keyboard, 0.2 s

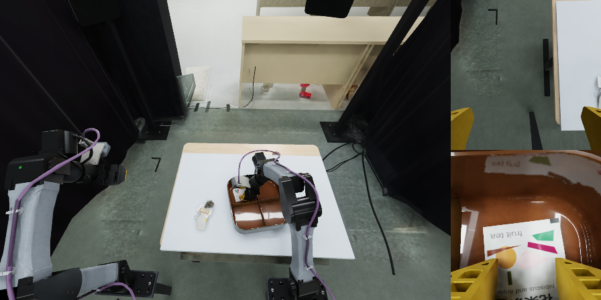R 70 851 422, -54 84 -8, -13 1 99, 44. L -407 544 342, 4 87 49, 100 -1 -5, 93. Camera 870, -1 78 63, 100 2 0

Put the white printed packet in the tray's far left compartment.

R> z13
